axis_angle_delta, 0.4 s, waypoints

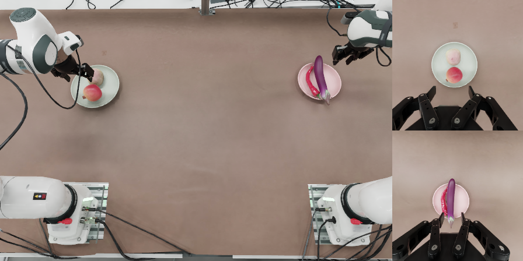R 538 -549 180, 1 1 -100, 2 -100 -1, 50. L 476 515 161, 1 0 -100, -2 -100 0, 89. Camera -44 29 1042, 32 1 -95, 0 -100 -1

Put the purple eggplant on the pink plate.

right position: 0.6 0.1 -0.3; rotation: -0.84 0.47 0.29 0.6; gripper: 5.0
left position: -0.2 0.0 0.1; rotation: -0.02 1.00 -0.08 0.8; gripper: 8.9
